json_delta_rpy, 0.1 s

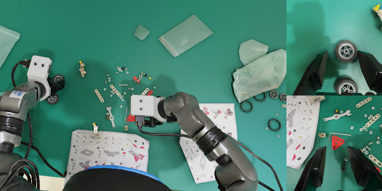R 245 26 40, -11 64 -76, 99 15 -1, 35. L 321 301 14, 56 -3 -83, -4 -100 1, 49. Camera 107 -7 723, 28 4 -96, 15 -99 0

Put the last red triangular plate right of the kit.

{"right": {"position": {"x": 0.7, "y": 3.1, "z": -2.2}, "rotation": {"roll": 0.1, "pitch": 0.0, "yaw": 0.8}}, "left": {"position": {"x": 0.3, "y": 0.2, "z": 6.6}}}
